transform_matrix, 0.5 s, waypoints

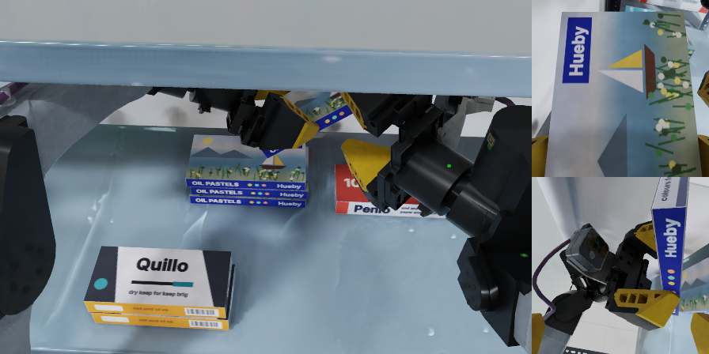R 332 -77 192, 72 70 2, 19 -16 -97, 93. L 413 -27 141, 11 -92 -38, -98 -17 14, 84. Camera -112 -11 558, 70 4 -72, 5 -100 0
right matrix: 0.671 0.186 0.718 0.332 -0.700 -0.161 0.696 -0.077 0.245 -0.969 0.022 0.192; gripper: 0.093
left matrix: 0.192 -0.975 0.108 0.413 -0.356 -0.172 -0.919 -0.027 0.915 0.138 -0.380 0.141; gripper: 0.084

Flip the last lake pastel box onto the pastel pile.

right matrix: 0.669 0.199 0.716 0.333 -0.700 -0.153 0.697 -0.073 0.248 -0.968 0.036 0.201
left matrix: 0.012 -0.996 0.084 0.415 -0.686 -0.069 -0.724 0.033 0.728 -0.049 -0.684 0.109; gripper: 0.044
